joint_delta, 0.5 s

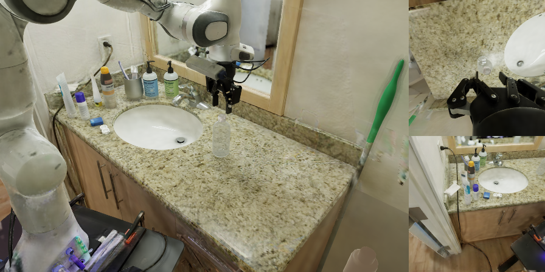R joints -19 5 -10 -115 1 121 -2, 498 -284 190, -1 0 -100, 50 87 0, 63. Camera -312 -538 650, 77 30 -56, 36 -93 0

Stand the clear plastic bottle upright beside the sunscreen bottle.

R499522501478505543496501
